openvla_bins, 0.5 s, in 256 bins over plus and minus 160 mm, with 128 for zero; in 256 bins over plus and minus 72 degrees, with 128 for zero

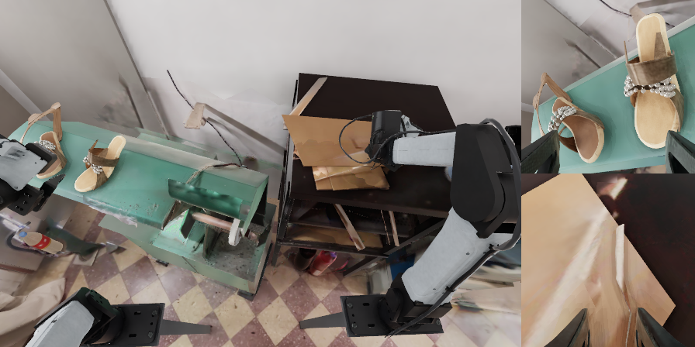R 405 -64 745, 57 -6 82, 66 62 -42, 30. L -448 -11 488, -3 -43 90, 72 62 33, 68. Camera 934, 2 -55 -83

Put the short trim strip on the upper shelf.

127 129 130 127 128 127 81 128 128 128 128 128 128 178
